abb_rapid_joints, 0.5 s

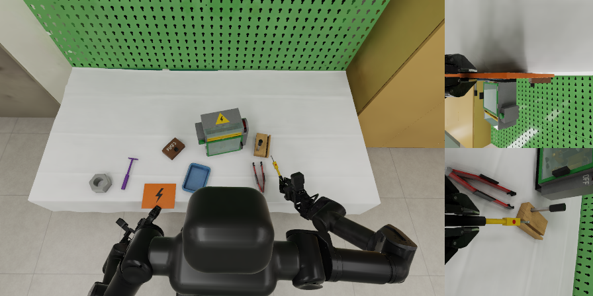R joints 16 -81 36 -123 -66 1 -23, 368 -288 93, 72 26 -64, 34 -94 0, 16. L joints 39 28 11 -76 88 34 -58, 228 329 3, 87 -50 0, 0 0 100, 6. Camera -21 12 1269, 43 0 -90, 3 -100 1
T_ROB_R: MoveAbsJ [15.8,-81.3,36.0,-123.2,-66.1,0.6,-23.0], vmax, fine, tool0;
T_ROB_R: g_MoveTo 15.7;
T_ROB_L: MoveAbsJ [39.3,27.8,10.7,-76.0,88.3,34.1,-57.9], vmax, fine, tool0;
T_ROB_L: g_MoveTo 6.1;

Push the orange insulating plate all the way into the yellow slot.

T_ROB_R: g_MoveTo 0.4;
T_ROB_L: MoveAbsJ [51.7,22.9,17.6,-102.3,96.8,34.5,-40.0], vmax, fine, tool0;
T_ROB_L: g_MoveTo 0.0;
